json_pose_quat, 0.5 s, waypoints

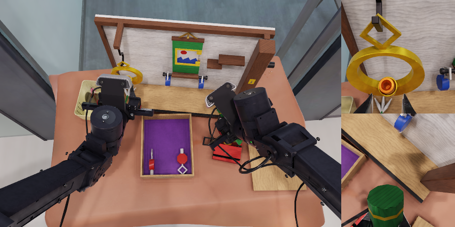R 371 -149 147, 53 18 -83, 53 -83 16, 26. L 454 107 166, 93 -13 -35, -15 -99 -1, 27. Camera 126 -3 813, 37 0 -93, -3 -100 -1
{"right": {"position": [0.371, -0.149, 0.147], "rotation": [0.004, -0.911, -0.292, -0.292], "gripper": 0.026}, "left": {"position": [0.454, 0.107, 0.166], "rotation": [0.036, 0.820, -0.064, 0.567], "gripper": 0.027}}

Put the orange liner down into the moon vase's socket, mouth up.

{"right": {"position": [0.383, -0.051, 0.117], "rotation": [-0.031, -0.834, -0.530, -0.153], "gripper": 0.000}, "left": {"position": [0.382, 0.181, 0.245], "rotation": [0.036, 0.787, -0.053, 0.613], "gripper": 0.028}}
